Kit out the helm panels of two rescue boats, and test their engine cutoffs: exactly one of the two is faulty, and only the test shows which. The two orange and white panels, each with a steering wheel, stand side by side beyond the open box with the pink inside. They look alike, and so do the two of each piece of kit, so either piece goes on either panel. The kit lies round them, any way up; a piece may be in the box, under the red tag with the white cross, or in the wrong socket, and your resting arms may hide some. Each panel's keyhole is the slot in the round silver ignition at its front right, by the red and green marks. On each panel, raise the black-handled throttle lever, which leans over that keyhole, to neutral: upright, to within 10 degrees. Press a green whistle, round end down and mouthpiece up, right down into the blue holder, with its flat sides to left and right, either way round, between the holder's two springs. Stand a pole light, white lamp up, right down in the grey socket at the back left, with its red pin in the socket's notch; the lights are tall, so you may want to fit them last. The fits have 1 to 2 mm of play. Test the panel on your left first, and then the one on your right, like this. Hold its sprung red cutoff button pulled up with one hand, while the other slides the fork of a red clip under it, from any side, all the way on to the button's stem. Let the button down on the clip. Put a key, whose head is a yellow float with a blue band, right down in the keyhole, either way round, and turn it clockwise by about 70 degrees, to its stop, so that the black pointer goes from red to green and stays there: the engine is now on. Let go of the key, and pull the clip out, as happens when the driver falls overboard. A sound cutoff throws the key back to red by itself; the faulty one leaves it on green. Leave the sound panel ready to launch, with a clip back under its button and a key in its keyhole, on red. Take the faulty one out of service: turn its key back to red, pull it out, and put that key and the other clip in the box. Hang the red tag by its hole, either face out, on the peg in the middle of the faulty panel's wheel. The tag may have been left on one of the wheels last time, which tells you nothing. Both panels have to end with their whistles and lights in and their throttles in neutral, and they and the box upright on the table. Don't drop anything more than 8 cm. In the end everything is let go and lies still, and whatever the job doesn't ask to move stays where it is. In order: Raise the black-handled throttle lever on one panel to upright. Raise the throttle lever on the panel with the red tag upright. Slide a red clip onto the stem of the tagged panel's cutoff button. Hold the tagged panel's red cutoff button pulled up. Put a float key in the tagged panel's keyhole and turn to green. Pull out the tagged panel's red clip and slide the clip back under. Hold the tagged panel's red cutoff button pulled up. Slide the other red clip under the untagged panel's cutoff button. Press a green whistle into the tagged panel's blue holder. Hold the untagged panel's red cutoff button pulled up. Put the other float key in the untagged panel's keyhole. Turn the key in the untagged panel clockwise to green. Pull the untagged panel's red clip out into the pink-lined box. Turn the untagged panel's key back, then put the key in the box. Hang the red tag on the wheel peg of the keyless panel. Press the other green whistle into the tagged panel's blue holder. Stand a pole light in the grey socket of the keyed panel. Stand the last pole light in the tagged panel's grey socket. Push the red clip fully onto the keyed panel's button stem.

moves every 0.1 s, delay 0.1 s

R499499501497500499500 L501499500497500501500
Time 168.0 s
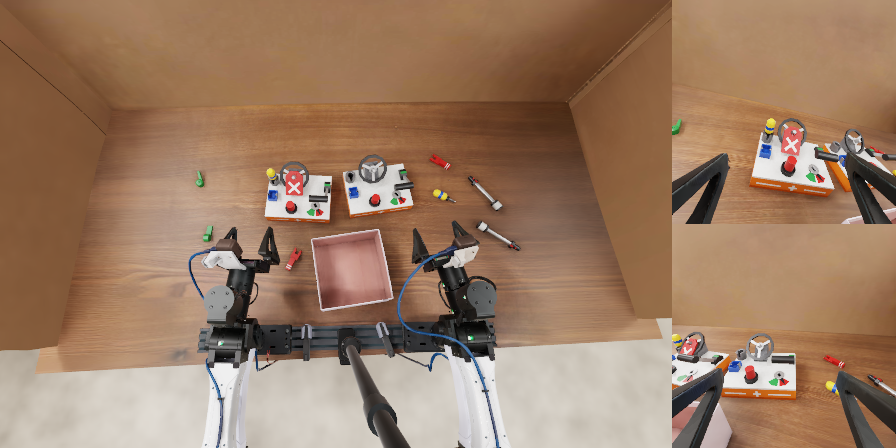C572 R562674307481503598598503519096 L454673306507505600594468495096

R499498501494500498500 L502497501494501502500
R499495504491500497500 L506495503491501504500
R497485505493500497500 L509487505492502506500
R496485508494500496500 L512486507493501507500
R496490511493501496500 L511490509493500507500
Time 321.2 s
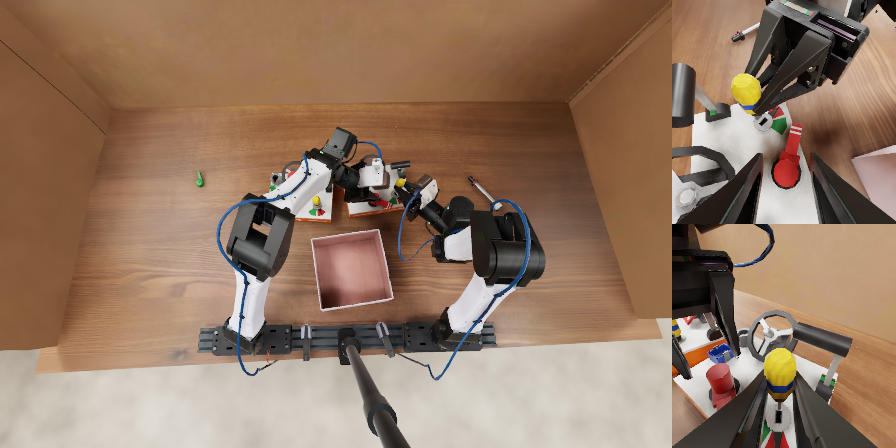C572 R548697346437513577577494564021 L534700338577563494492501400039

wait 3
R503502500499501500490
R505504500
R505506500
R504508500498501501490
R504509500
R504510499497501501490
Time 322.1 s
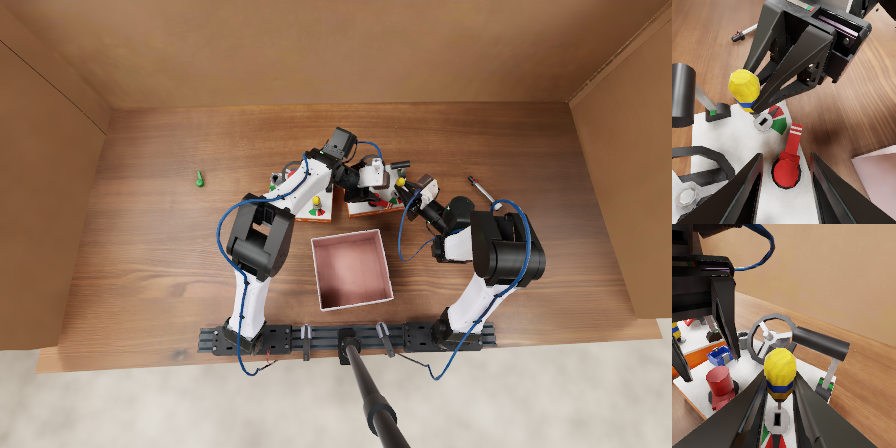C572 R548696346437511577577493564021 L534700338577563494492501400039

R504511499496501500490
R504512499496501500490
R504512499496501500490
R503511500497501500490
R502510499497501500490
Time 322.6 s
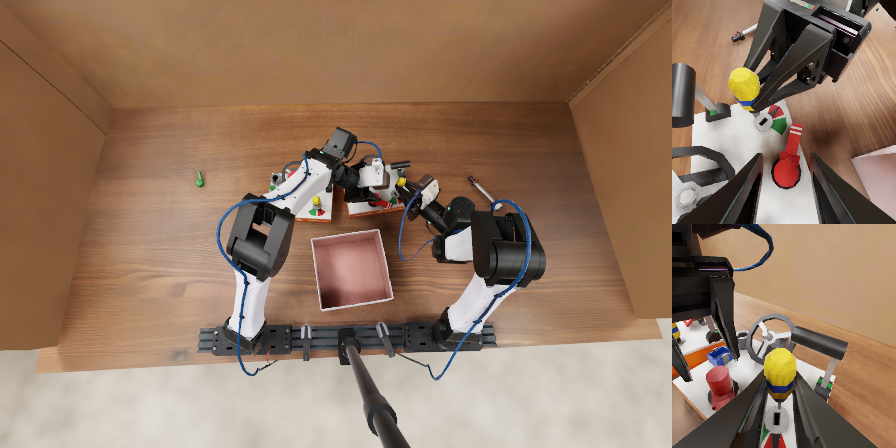C572 R548697346437512577577493563021 L534700338577563494492501400039

R501508499
R501504500
R501502500
hold
hold
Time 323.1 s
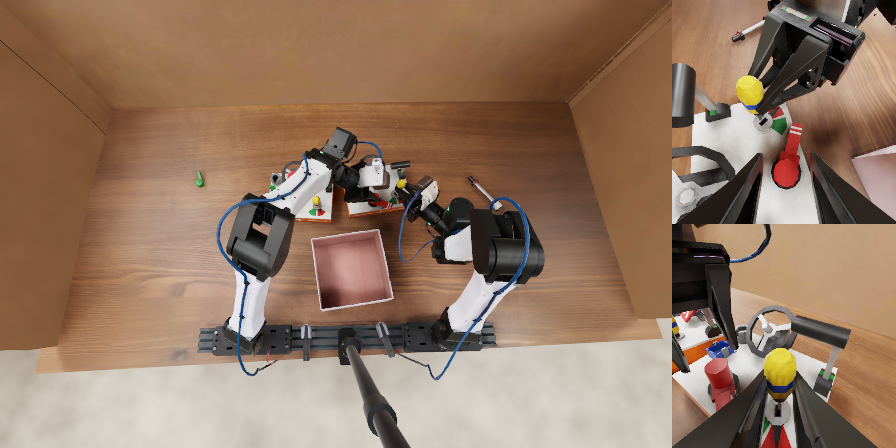C572 R549699346438514577577495563021 L534700338577563494492501400039

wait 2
R499502500
R498503499501499500490
R498504499
R498504498
R498503498
R499503499
R499503499499499500490
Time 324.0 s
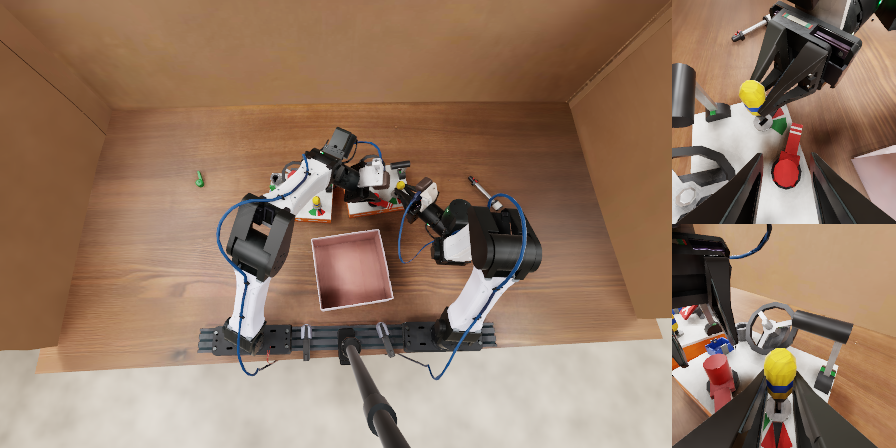C572 R549701345438513577577494563021 L534700338577563494492501400039

R499503500
R499502500
R499503500
R499503499
R499503500499499500490
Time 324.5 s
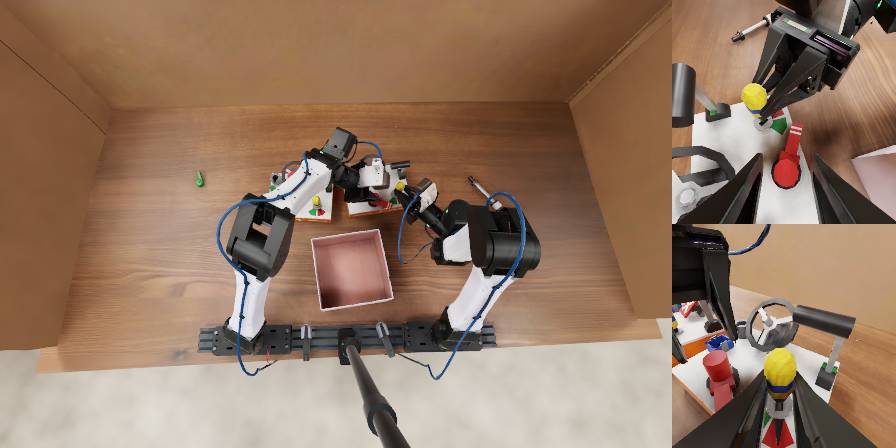C572 R549702345438514577577495563021 L534700338577563494492501400039

R499503499
R499504499
R497504499
R496505499
R496506499
R496507499
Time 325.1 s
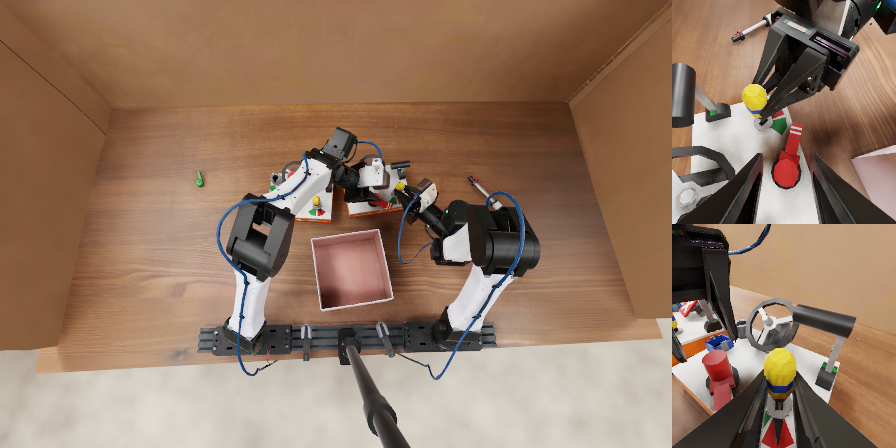C572 R549702345438513577577495563021 L534700338577563494492501400039

R497507500
R497507500
R497508500497500500490
R497509500497500500490
R497511501496500500490
R497514501496500500490
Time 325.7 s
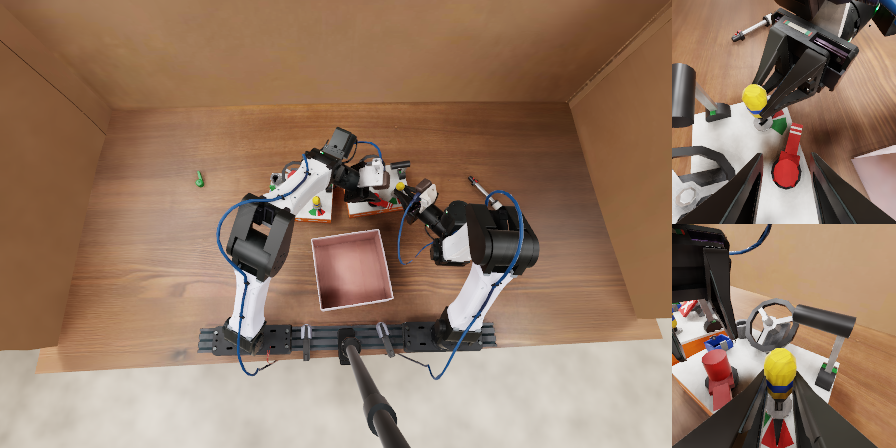C572 R549702345438513577577494563021 L534700338577563494492501400039

R497516501496500500490
R498517500496500500490
R498514500
R498510500
R498507500
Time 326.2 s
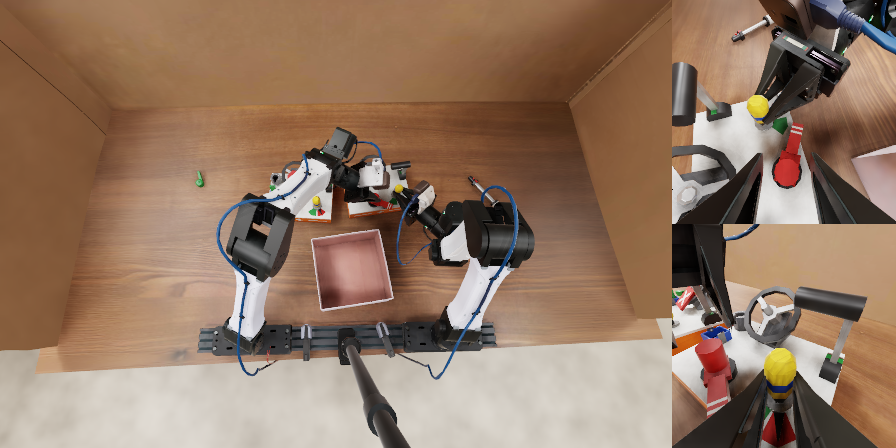C572 R549706345438515577577496563021 L534700338577563494492501400039

R498505500
R498504500
R497504500
R497504500
R498504500
R498502500
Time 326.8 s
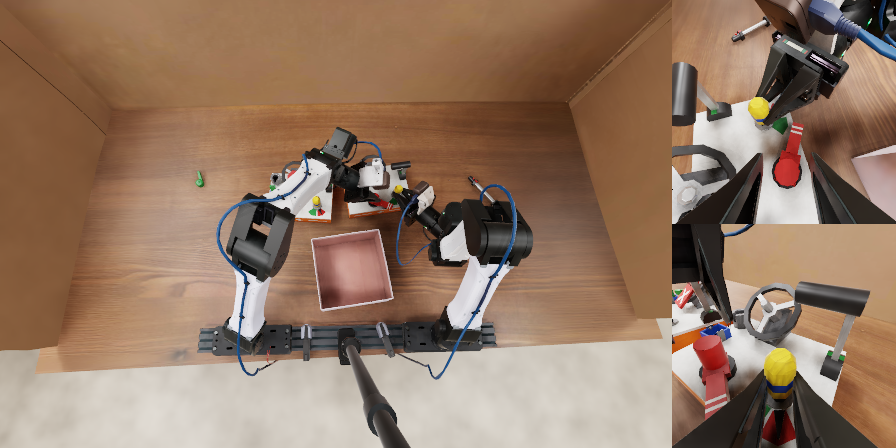C572 R549707345438515577577496563021 L534700338577563495492501400040

R498502500
R499502500
R498502501
R499502501
R499502501
R499502500
R499502500
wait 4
R500501500500500500516 L494493502500498500500
R500500500500500500516 L488486504501496501500
R504493495500500500513 L478477506502493501500
R509480492502501500500 L470471507502491502500
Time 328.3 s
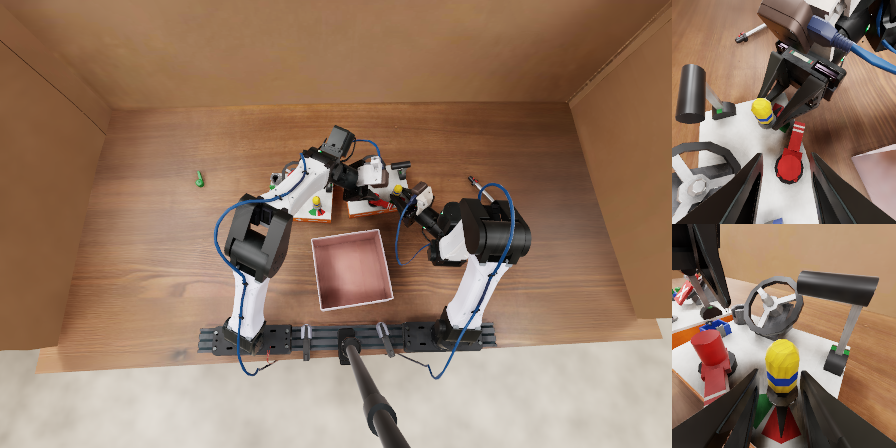C572 R548709345438517576577498564036 L532697339578563497494502400040

R511477489 L471477505501491503500
R510471490503500499500 L470481504500489504500
R511464494505500498500 L467485502499488505500
R509460497508499498500 L468488501498488505500
R507459498506498495500 L464488502499486505500
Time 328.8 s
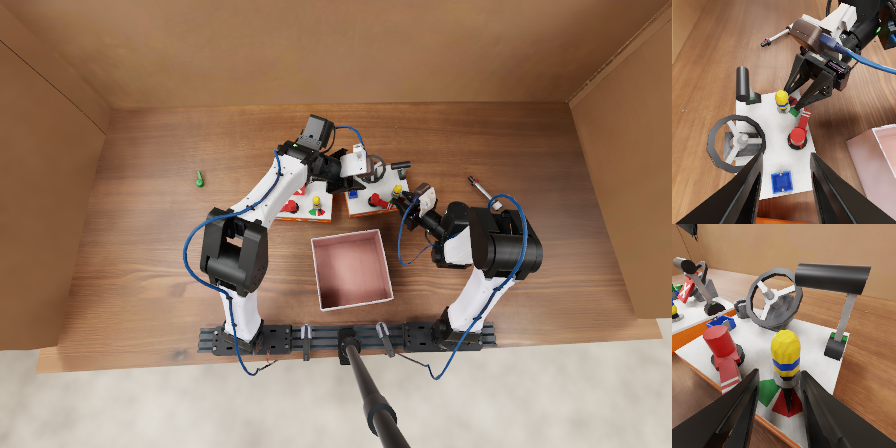C572 R550707342439524576579503562036 L521685342577564509506507400040

R505464497501497492500 L462492500499485505500
R504458500505497491500 L465496499499486505500
R505453509507497488500 L468500501499487505500
R506459512504498486500 L473505501499488504500
R506461514508498487500 L479508501499491503500
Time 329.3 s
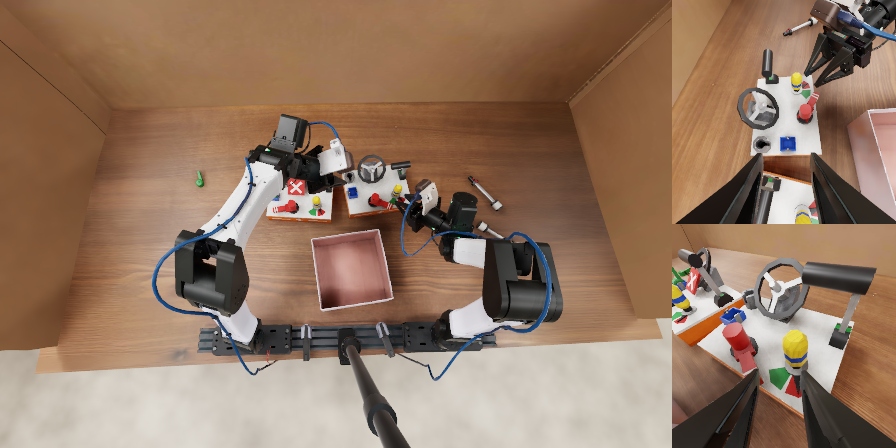C572 R551704338441544567578509563036 L508679342572566522521510403040

R503463516508498486500 L487508501498494503500
R501471514502497485500 L494507501498496502500
R500473516500498484500 L497507500498497502500
R501472521502498484500 L497506500498497502500
R502474521502498485500 L497506500499497502500
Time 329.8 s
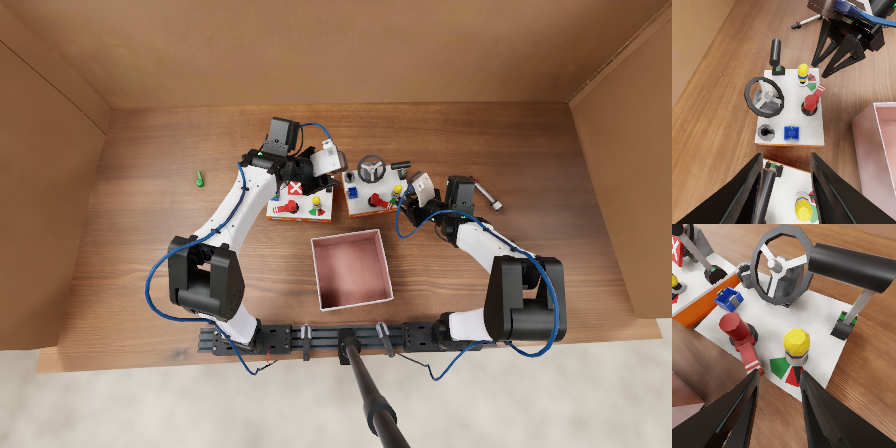C572 R550703339450567555576505564036 L504679342570567525525510404040

R502479520501498487500 L498506500499498502500
R502482518504499491500 L498505500
R501486516503499492500 L499503500
R500487514500499492500 L500502499
R499486515499499492500
